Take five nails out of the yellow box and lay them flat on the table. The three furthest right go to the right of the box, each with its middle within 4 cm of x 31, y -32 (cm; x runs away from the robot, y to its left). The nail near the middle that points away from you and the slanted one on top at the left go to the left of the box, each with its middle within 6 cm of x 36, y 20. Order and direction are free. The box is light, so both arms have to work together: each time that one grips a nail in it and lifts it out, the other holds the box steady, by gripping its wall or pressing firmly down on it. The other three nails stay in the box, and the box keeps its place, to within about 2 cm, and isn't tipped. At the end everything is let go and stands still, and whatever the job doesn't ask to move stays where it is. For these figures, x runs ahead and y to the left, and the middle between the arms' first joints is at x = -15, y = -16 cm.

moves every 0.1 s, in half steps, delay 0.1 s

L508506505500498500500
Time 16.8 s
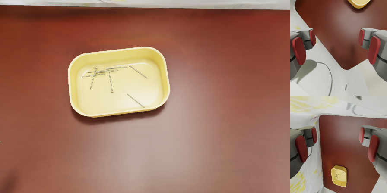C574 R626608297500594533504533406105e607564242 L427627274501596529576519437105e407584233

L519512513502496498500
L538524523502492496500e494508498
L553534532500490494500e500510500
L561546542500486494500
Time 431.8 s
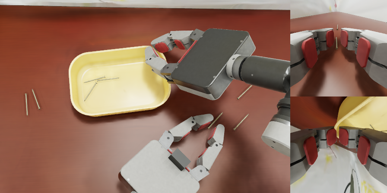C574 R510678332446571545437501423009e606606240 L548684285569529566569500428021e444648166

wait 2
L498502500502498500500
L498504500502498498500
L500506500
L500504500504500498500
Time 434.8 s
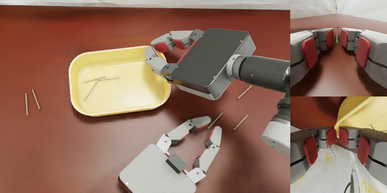C574 R510678332446571545437501423009e606606240 L548688285569522568570500429021e448647164

hold
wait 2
L500502500500500500489
L500502502500500500489
hold
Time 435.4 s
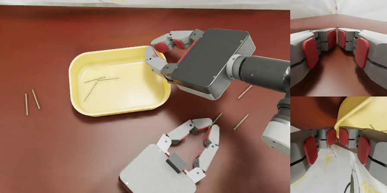C574 R510678332446571545437501423009e606606240 L548688285569522568570500429012e448647164

L498500500
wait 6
L500498500
L500496500
L500496500
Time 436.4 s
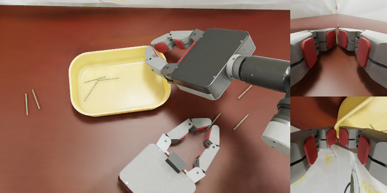C574 R510678332446571545437501423009e606606240 L548688285569522568570500429011e448647164

L500496500
L500494500
L500492500
L500492500
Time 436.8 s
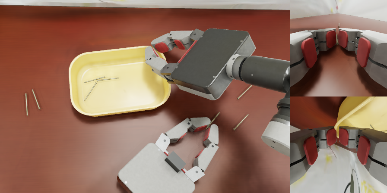C574 R510678332446571545437501423009e606606240 L547688286569523569570500429011e448647164

L502492500
L502496500
hold
hold
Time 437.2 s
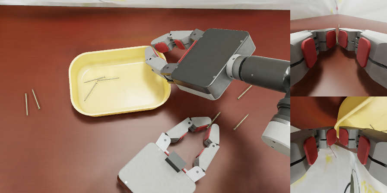C574 R510678332446571545437501423009e606606240 L547687286569523569570500429011e447647164

hold
L504490500
L508482499
L516480503496500502500
L524484502496502504500
L536490503496504504500
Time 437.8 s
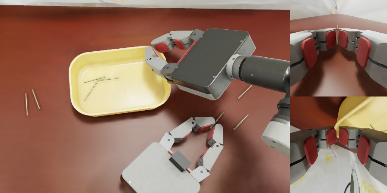C574 R510678332446571545437501423009e606606240 L550685285569525568570500429011e448647164

L542498505494506504500
L540498505496506504500
L536502505496506504500
L526506504496504504500
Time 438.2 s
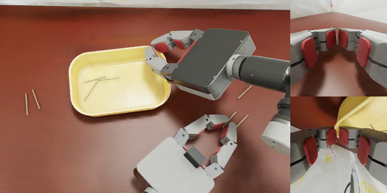C574 R510678332446571545437501423009e606606240 L558684286571530564567500426011e451647170

L516508503
L512510501498500502500
L508512501
L504506502
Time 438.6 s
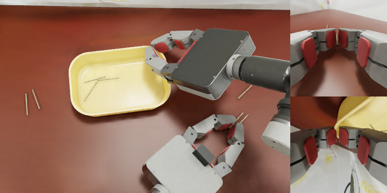C574 R510678332446571545437501423009e606606240 L562686286571533562566500425011e454646173

hold
hold
hold
hold
L500500500500500502512
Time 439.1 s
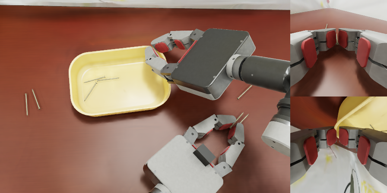C574 R510678332446571545437501423009e606606240 L563687286571533562566500425011e455646173

L500500500500500502512
hold
hold
hold
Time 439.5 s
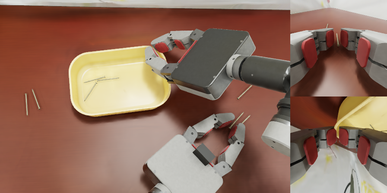C574 R510678332446571545437501423009e606606240 L562687287570534563566500425021e455646173

hold
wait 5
L502490504
L503480508500504500500
L510484527e482500552
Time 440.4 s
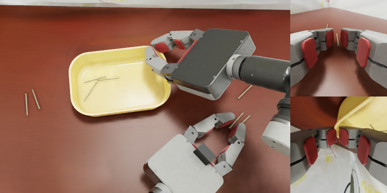C574 R510678332446571545437501423009e606606240 L563686287571534562566500425021e454646175

L518492547502506498500
L520496557502508500500
L521496563500506500500
L516502551e518474557
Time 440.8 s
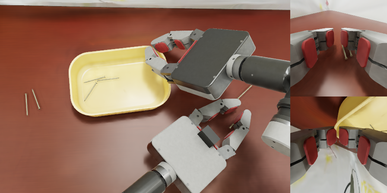C574 R510678332446571545437501423009e606606240 L567684296574533559562500422021e452644189

L513504539502502500500
L510510525
L503514518502500498500
L503508508
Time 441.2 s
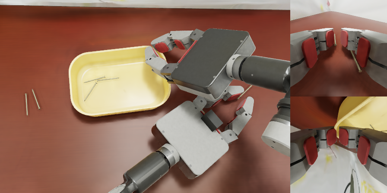C574 R510678332446571545437501423009e606606240 L569686303575533558561501421021e455640197

hold
hold
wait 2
L500500502
L502500504
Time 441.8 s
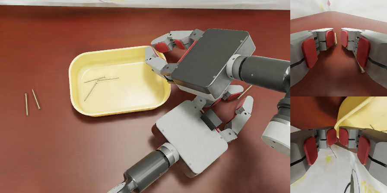C574 R510678332446571545437501423009e606606240 L569687305575532558561500421021e457639198

L502502504
hold
L500500504
L502500504
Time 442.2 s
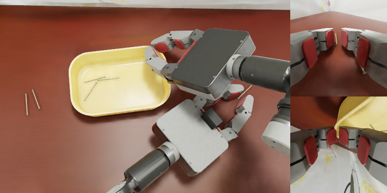C574 R510678332446571545437501423009e606606240 L570687305575532558561500421021e457638198

L502502504
L502502504
L500504502
L500504500
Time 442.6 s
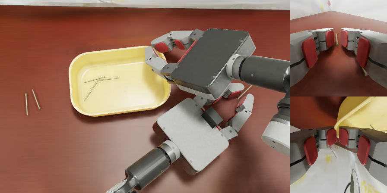C574 R510678332446571545437501423009e606606240 L570687306575532558561500421021e458637199

L500504500
L500504500
L500504502
L500504500
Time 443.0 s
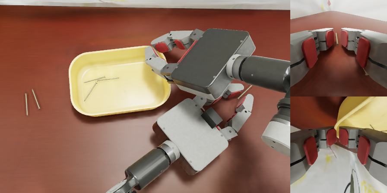C574 R510678332446571545437501423009e606606240 L570688306575531558561500421021e458637199

L500504500
hold
hold
hold
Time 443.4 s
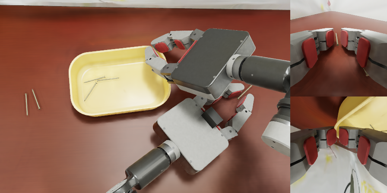C574 R510678332446571545437501423009e606606240 L570688306575531558561501421021e459637199

hold
L500496498
L500492498
L498494498
L498496496
L496500496
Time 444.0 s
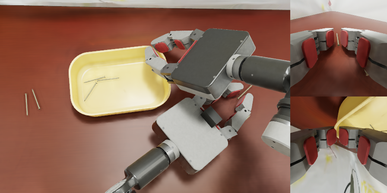C574 R510678332446571545437501423009e606606240 L569687306575532558561500421021e458637199

L496500498
L498500498
L498500496
L498502498
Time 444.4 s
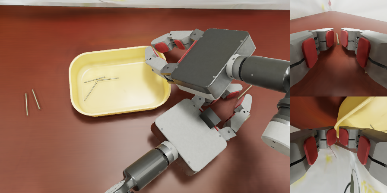C574 R510678332446571545437501423009e606606240 L569687306575532558561500421021e457638198

L500504500
hold
hold
hold
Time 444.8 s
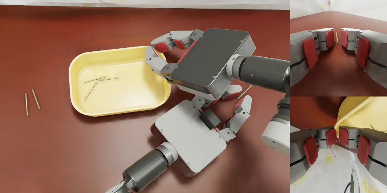C574 R510678332446571545437501423009e606606240 L569688305575532558561500421021e457638198

hold
hold
L500500500500500500490
L500502498500500500490
L500504498
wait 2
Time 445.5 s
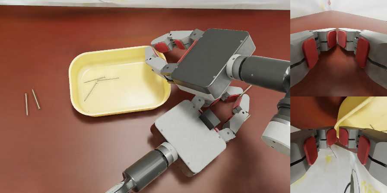C574 R510678332446571545437501423009e606606240 L569688305575531558561500421012e457638198

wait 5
L500498500
L500496500
L500494500
L500496500
L500494500
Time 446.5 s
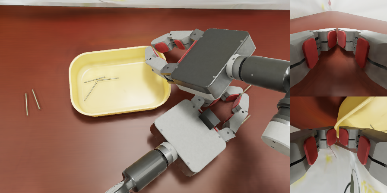C574 R510678332446571545437501423009e606606240 L569688305575531558561500421011e457638198

L500494500
L500494500
L500494500
L500496500
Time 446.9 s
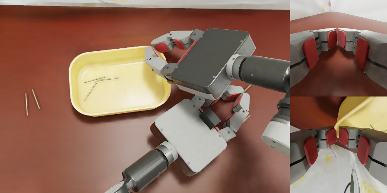C574 R510678332446571545437501423009e606606240 L569686305575532558561500421011e456639198

hold
hold
hold
L500500500500500498511
L500500500502500498511
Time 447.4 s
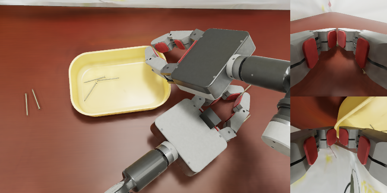C574 R510678332446571545437501423009e606606240 L569686305575531558561500421015e456639198

L500502500504500498500
L500502500502500496500
L500502502502500496500
L502500500504500496500
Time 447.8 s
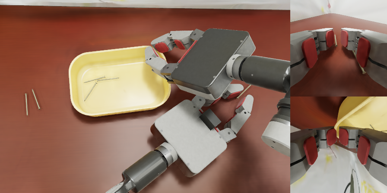C574 R510678332446571545437501423009e606606240 L569686305576529558561500421022e456639198

L500502500
L500504500
L500504500
L500506500
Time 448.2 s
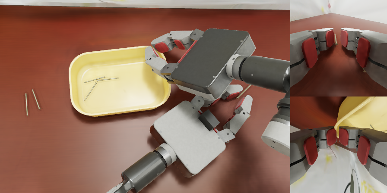C574 R510678332446571545437501423009e606606240 L569687305576528559561500421021e457638198

hold
hold
L500502500
hold
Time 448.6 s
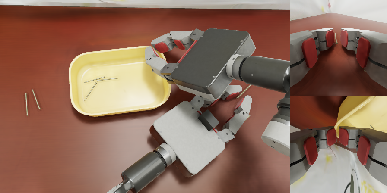C574 R510678332446571545437501423009e606606240 L569688305576528559561500421021e457638198

hold
hold
hold
L500502502
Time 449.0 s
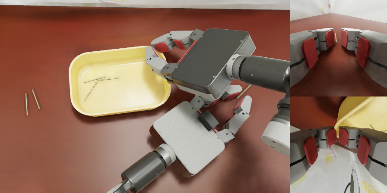C574 R510678332446571545437501423009e606606240 L569688305576527559561500421021e458638198

hold
L500502502
hold
L500504502
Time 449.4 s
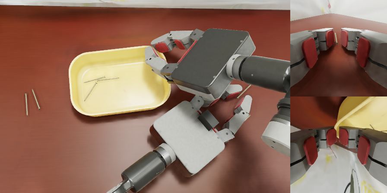C574 R510678332446571545437501423009e606606240 L569688305576527559561500421021e458638198

hold
hold
hold
hold
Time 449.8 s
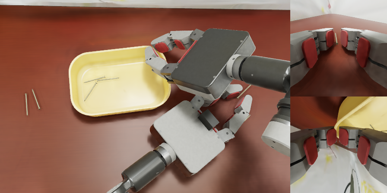C574 R510678332446571545437501423009e606606240 L569688305576527559561500421021e458637199

L500500500500500500489
L498502500500500500489
hold
hold
hold
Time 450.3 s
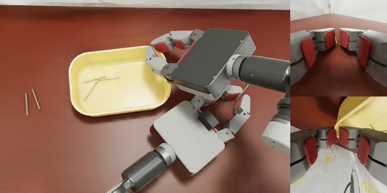C574 R510678332446571545437501423009e606606240 L569688305576527559561500421011e458637199

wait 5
L500498500
L500496500
L500496500
L500496500
L500492500
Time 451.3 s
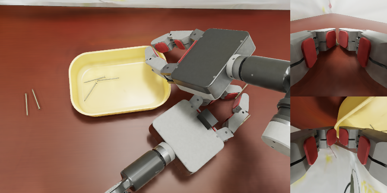C574 R510678332446571545437501423009e606606240 L568688306576527559561500421011e458637199

L500492498
L500494500
L502494500
L502494500
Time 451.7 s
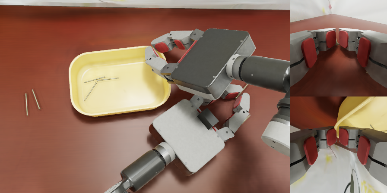C574 R510678332446571545437501423009e606606240 L568686306576527559561500421011e457638198

hold
hold
hold
L498492496
L495484492
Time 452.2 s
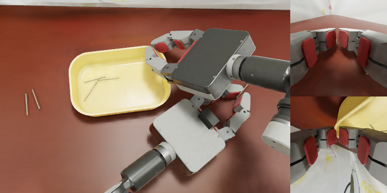C574 R510678332446571545437501423009e606606240 L569686306576527559561500421011e457638198

L493484486498500502500
L491488481496500504500
L488494471498502504500
L483500463496502506500
